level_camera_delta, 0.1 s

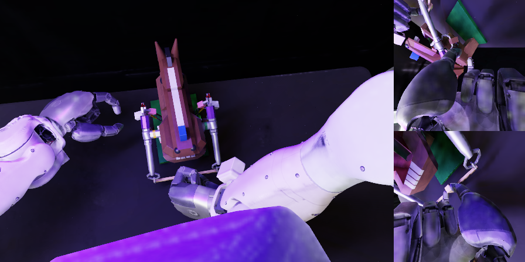R -25 732 226, -18 58 80, 98 4 19, 13, tips -45 -81 192, -43 -105 197, -27 -77 97, -7 -80 92, 12 -87 82. L -179 653 335, 62 77 15, -23 0 97, 26, tips -47 74 189, -45 113 194, -27 81 96, -7 82 90, 12 88 79. Camera 798, 0 91 42, 100 0 0

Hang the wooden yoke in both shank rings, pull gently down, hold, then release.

R500500500500500500487t500500500 L500500500500500500502t500501500i500500500m500500500
